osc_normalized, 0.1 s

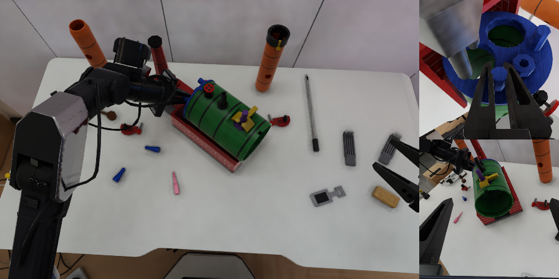R 315 -301 280, 70 71 -10, 62 -67 -41, 97. L 518 87 123, 26 -72 -65, 54 -45 71, 14. Camera 146 11 729, 39 1 -92, 4 -100 0

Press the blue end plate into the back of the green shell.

[0.000, 0.000, 0.000, 0.000, 0.000, 0.000, -0.99, 0.000, 0.000, 0.000, 0.000, 0.000, 0.000, 1.00]
